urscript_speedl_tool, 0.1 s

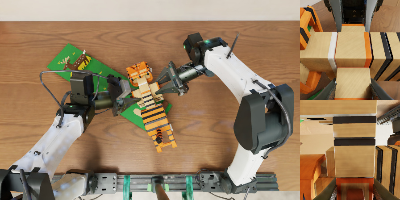R 25 593 248, -86 40 -31, 30 -10 -95, 31. L -45 604 224, 90 33 27, 31 -8 -95, 31. Camera 784, 0 95 33, 100 0 0

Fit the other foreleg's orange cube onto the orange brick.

speedl(in_tool([-0.018, 0.007, 0.014, -0.03, -0.07, -0.01]), a=5) # right
rq_move(255) # right
speedl(in_tool([-0.001, -0.002, -0.004, 0.04, 0.05, 0.00]), a=5) # left
rq_move(91) # left
